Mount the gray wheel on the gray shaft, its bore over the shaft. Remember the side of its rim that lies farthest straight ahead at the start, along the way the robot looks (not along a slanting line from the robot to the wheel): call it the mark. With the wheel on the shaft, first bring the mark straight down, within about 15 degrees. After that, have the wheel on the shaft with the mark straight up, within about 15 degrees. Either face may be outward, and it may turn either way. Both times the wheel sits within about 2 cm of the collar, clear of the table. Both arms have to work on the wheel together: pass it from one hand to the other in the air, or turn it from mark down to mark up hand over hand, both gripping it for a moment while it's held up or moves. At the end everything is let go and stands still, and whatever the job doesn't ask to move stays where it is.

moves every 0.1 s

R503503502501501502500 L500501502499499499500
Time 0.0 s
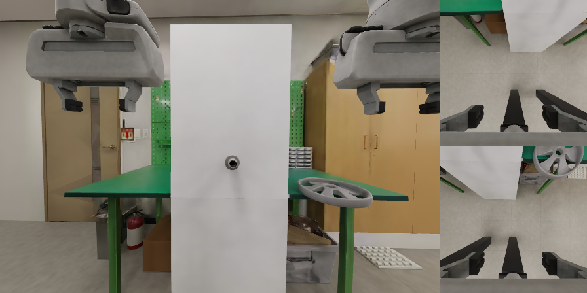C501 R574488303501600502600499499078e573404186 L450488304499600501600501498079e448403188

R507506505502502503500 L501502503498499498500
R516514512505505508500 L501506508496496496500
R525523517507507513500 L502509512493494493500
R535533523510509518500 L503514519489491489500
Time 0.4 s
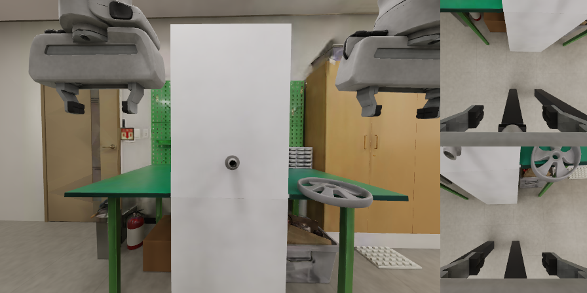C501 R578490307494599509600507494078e575403188 L451489305503600499600497501079e448402191

R541540527511511521500 L504518525486489486500
R545544529512512523500 L505521530482487484500
R545545531512512523500 L505523534480486483500
R543545532512511522500 L506525537479486482500
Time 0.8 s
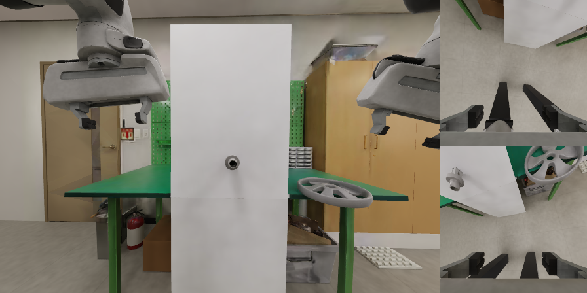C501 R591500314472593526593532484078e581400199 L452494311519597486597483515079e447398207

R542545534512511521500 L507525539479486482500
R543543537512511520500 L507525540479487482500
R545541540512511519500 L507525540480487482500
R548541542512511517500 L506525540480487481500
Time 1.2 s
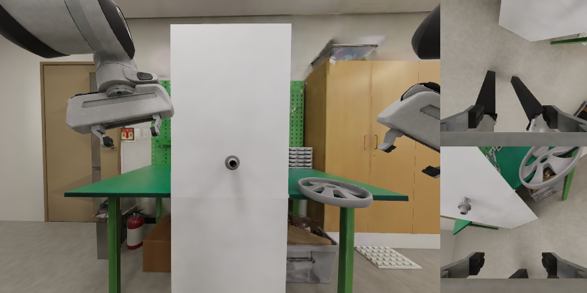C501 R602510321456580542581555479078e588398215 L453500319536590474591473531079e446397227

R549541543512510517500 L506525540481487481500
R550541544512510516500 L505524539481487481500
R552544544512510516500 L504524539481487481500
R552548543512510516500 L503524539481487481500
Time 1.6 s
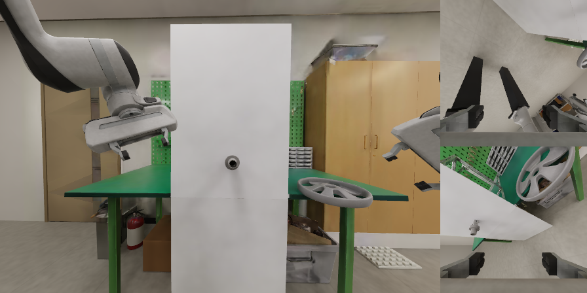C501 R616519333447558561560577479078e584403246 L456507330557574465578464551079e445402250

R553551540512510517500 L502524540481486481500
R552553539512510518500 L502524540480486481500
R550553538512509520500 L502524540480486481500
R549551538513509521500 L502523540480486481500
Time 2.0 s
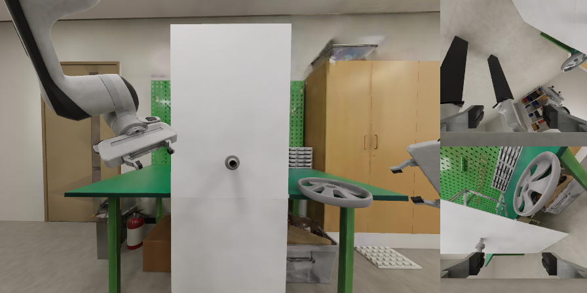C501 R631530343446538575541590484078e588419272 L457513340575555463562462568079e442412267

R548549538513510521500 L502523540480486481500
R548548538514510522500 L503523540481486481500
R547546538514510523500 L504523540481486481500
R544541536513509523500 L504523540481486480500
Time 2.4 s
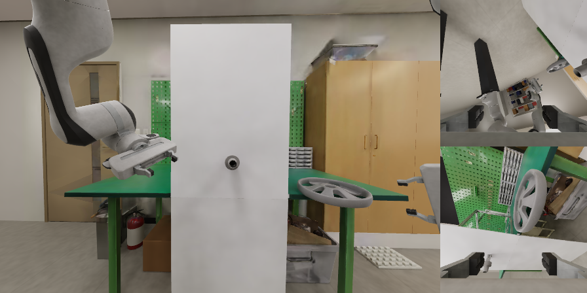C501 R643541351450518585524597493078e601435283 L458519348586537467547466582079e438422279

R541538533512508521500 L503522540481487480500
R532529526509506517500 L503522539481487480500
R524522521507504513500 L502522539481487480500
R514513514504502509500 L502521539481487480500
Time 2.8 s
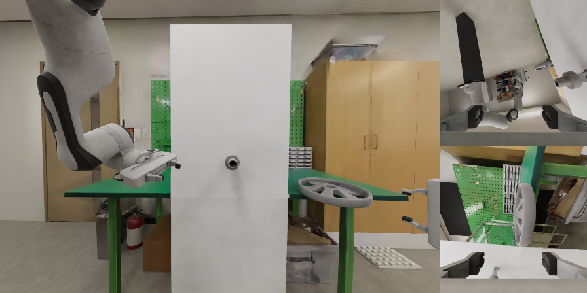C501 R653550358456502590507600501078e612451285 L460525359596516475528475593079e433436288

R508506510503500506500 L502521539481487479500
R505502506502500504500 L501520537482487480500
R503501504502500504500 L500519535483488481500
R503501503502500504500 L500515530486490483500
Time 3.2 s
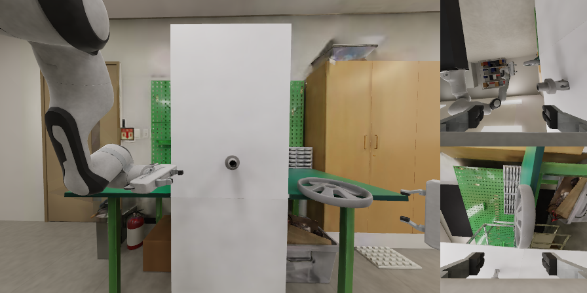C501 R654551360456499590505600503078e613454286 L462532370599494490509490599079e427451294

R503502502501500504500 L499512526488492485500
R503503501 L498507520491494488500
R502503500 L498504515493496491500
R501502500 L497500510496498493500
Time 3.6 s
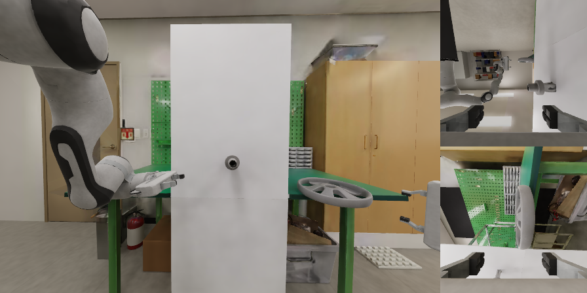C501 R655552360456498590502600504078e614455286 L462536374599485497503498600079e425458296

L497498507497499495500
L497497505498499496500
L498497504499499496500
L498498503499499496500
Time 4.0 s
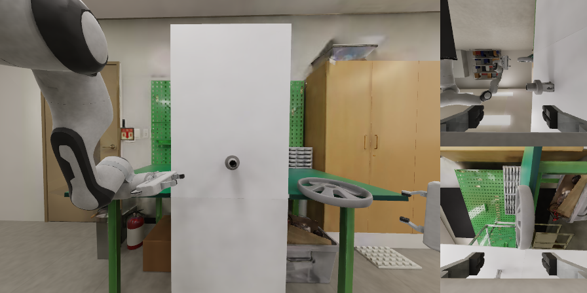C501 R655552360456497590502600504078e615456286 L462536375599484498502499600079e425459296

L498498502499499496500
L498499501499499497500
hold
hold
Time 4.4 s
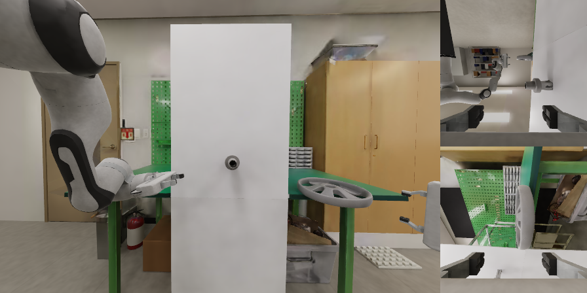C501 R655552360456497590502600504078e615456286 L461535376598481499501500600079e424460296

hold
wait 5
R500502506500501499500
R501505512501502499500
R503511527501505499500
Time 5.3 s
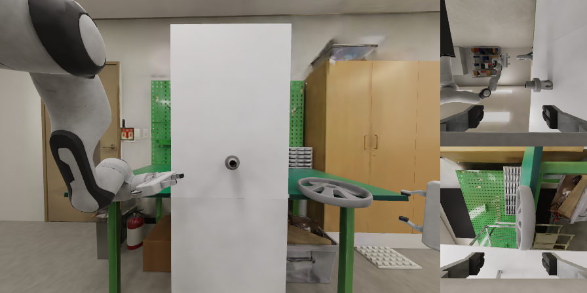C501 R655552362457496590502600505078e614456286 L461535376598481499501500600079e424460296

R506519540501507499500
R506525549501507499500
R507529552501507500500
R505526548501505500500
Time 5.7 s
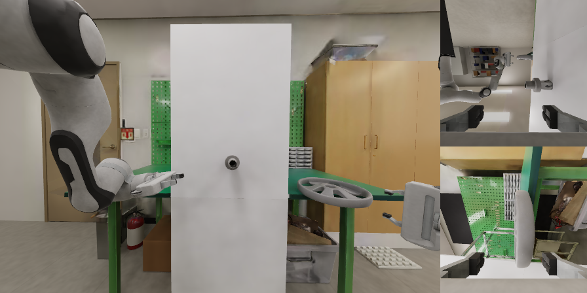C501 R656556374465495593502600506078e614461288 L461535376598481499501500600079e424460296

R504521542500504500500
R501515535
R500510531
R499507525
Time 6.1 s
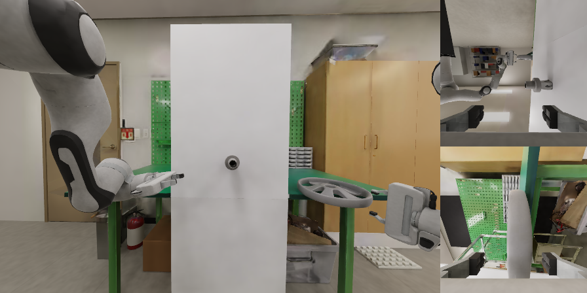C501 R655559383467495594502600506078e613467289 L461535376598481499501500600079e424460296

R499507521
R500507514
R501508509
R501508506
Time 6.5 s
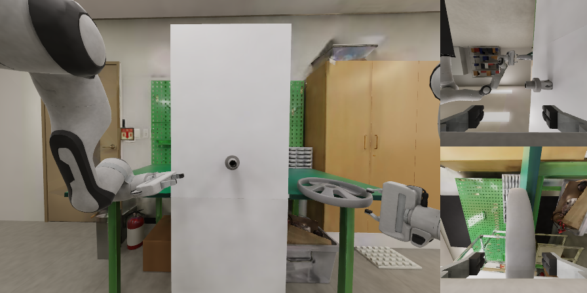C501 R655559386467494594502600507078e613468290 L461535376598481499501500600079e424460296

R501507505
R501506505
R501506505
R501505505
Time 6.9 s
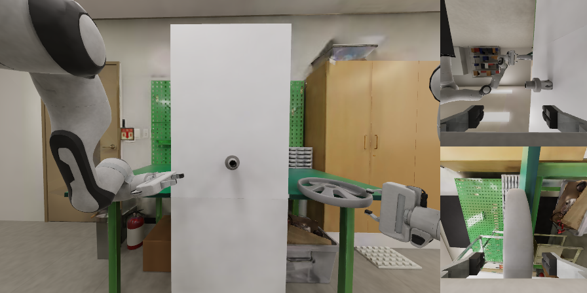C501 R655559387467495594502600506078e613469290 L461535376598481499501500600079e424460296

R500504504
R500503502
hold
hold
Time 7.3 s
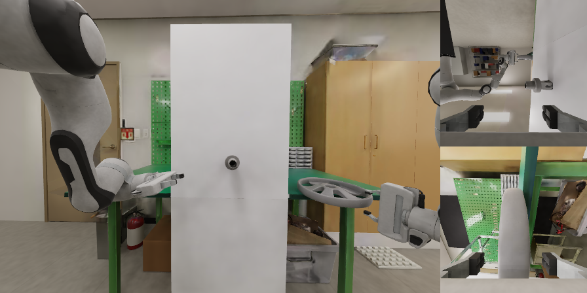C501 R655561388467495594503600506078e613471290 L462535376598481499501500600079e424460296

hold
hold
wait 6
R500499499500500500460
R500499499500500500460
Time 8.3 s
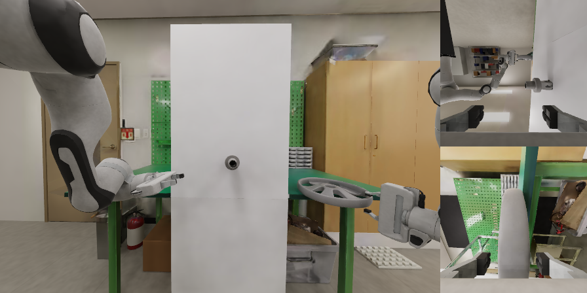C501 R655561388467496594503600506062e613471290 L462535376598481499501500600079e424460296

R500499499500500500460
R499499500500500500460
R499499499500500500460
R499499499500500500460
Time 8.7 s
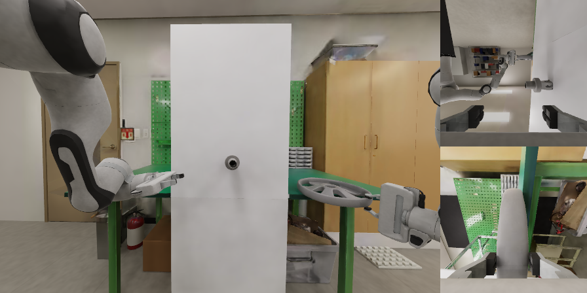C501 R655561388467496594503600506041e613470290 L462535376598481499501500600079e424460296

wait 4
R500496498
R500492497
R500483492498499501490
R501474488496499501490
R501461477492498502490
R499449469490498502490
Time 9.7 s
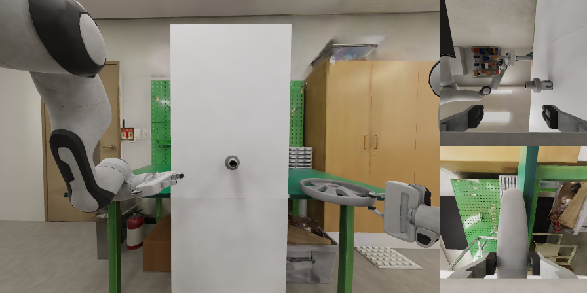C501 R657557384467500594502600501041e612464289 L462535376598481499501500600079e424460296

R497439457486498502490
R495434447484498502490
R489433439481498502490
R484433435480498502490
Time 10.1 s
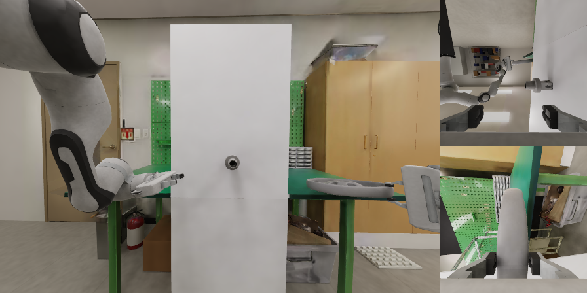C501 R659543371465516592501599484041e608444284 L462535376598481499501500600079e424460296

R472436441479499502490
R461439449479499502490
R443443463478499502490
R431446474478499501490
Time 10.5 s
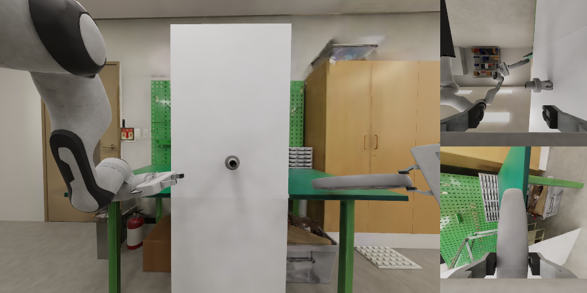C501 R651529358466537586500592460041e598423273 L462535376598481499501500600079e424460296

R420448485477498501490
R415449491477498501490
R415450495477498501490
R418452496477499500490
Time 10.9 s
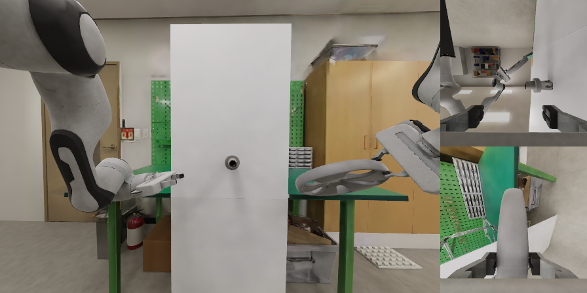C501 R631519357465556575499580440041e586409261 L462535376598481499501500600079e424460296

R420453499478499500490
R422455500478499500490
R423457503478499500490
R424459504477499499490
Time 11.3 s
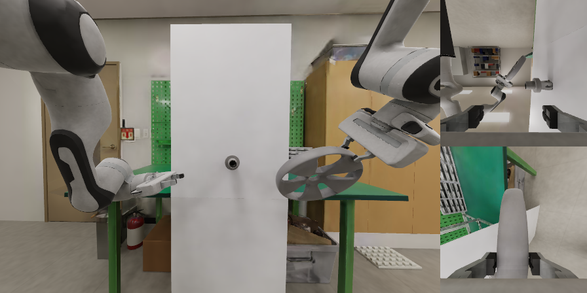C501 R603507358463575555499558419041e578402248 L462535376598481499501500600079e424460296

R424462507478500499490
R425464509478500498490
R425468513480501498490
R425471517481500498490
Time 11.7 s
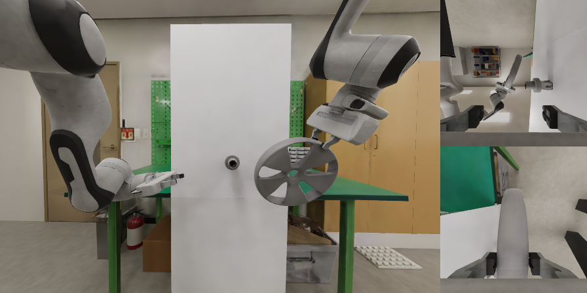C501 R579500360463586535498537407041e575400243 L462535376598481499501500600079e424460296

R425476522483500498490
R425480525484500498490
R426485529485499497490
R425489532485499497490
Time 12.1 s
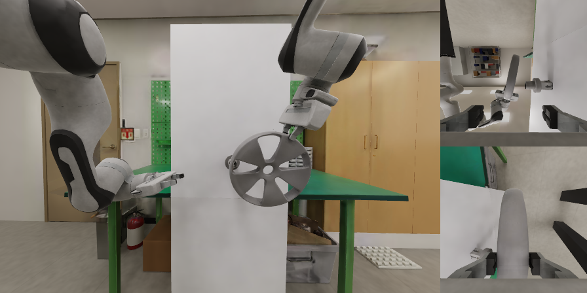C501 R558495363463590522498523403041e571401244 L462535376598481499501500600079e424460296

R426492534485499496490
R427493535485499496490
R436494533487499496490
R444495532489499496490
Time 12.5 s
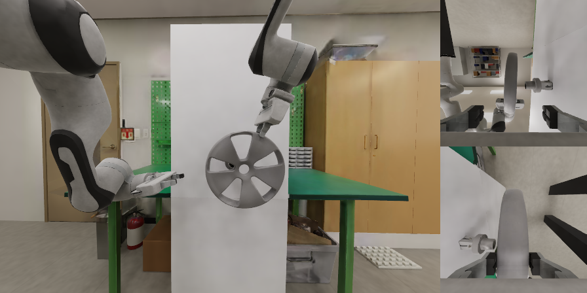C501 R533494370464593506498506400041e564406254 L462535376598481499501500600079e424460296

R461496527492499497490
R473495523494498497490
R487495518497498497490
R495494514499498497490
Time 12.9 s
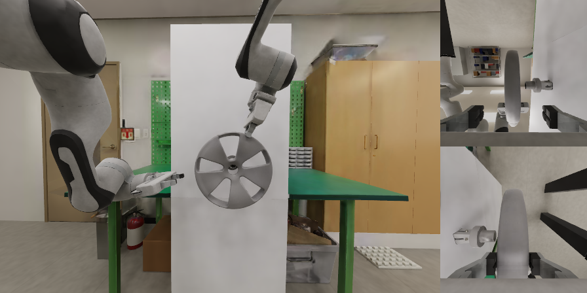C501 R525494374464593501498500400041e560410261 L462535376598481499501500600079e424460296

R498493510500498497490
R499493508
R499493507
R499493507
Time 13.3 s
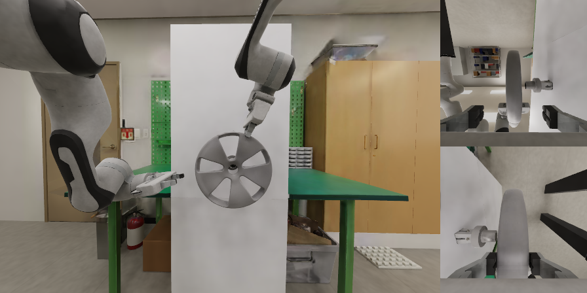C501 R525494375465594500498500400041e560410261 L462535376598481499501500600079e424460296

R499494506
R499497505
R500499503
hold
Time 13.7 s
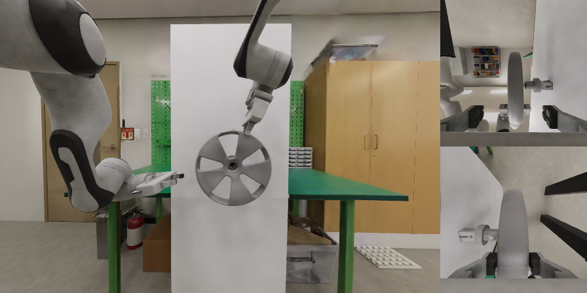C501 R524492377467594500499500400041e559411262 L462535376598481499501500600079e424460296

hold
hold
hold
hold
